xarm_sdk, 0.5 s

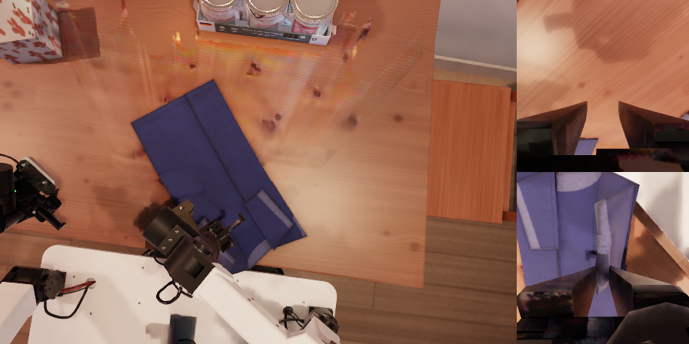R 164 -50 132, 6 -5 -100, -71 70 -8, 12. L 216 311 103, 33 1 -94, 58 79 21, 33. Camera 262 -119 976, 6 0 -100, 16 -99 1
right.set_servo_cartesian([164.0, -50.4, 131.6, -175.5, 0.7, -134.2])
right.set_gripper_position(114)
left.set_servo_cartesian([215.9, 311.1, 102.6, 167.3, 14.8, 140.6])
left.set_gripper_position(319)

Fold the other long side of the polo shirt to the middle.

right.set_servo_cartesian([209.3, -111.5, 136.6, -175.5, -0.3, -133.3])
right.set_gripper_position(0)
left.set_servo_cartesian([215.8, 311.1, 102.6, 167.2, 14.9, 140.5])
left.set_gripper_position(326)
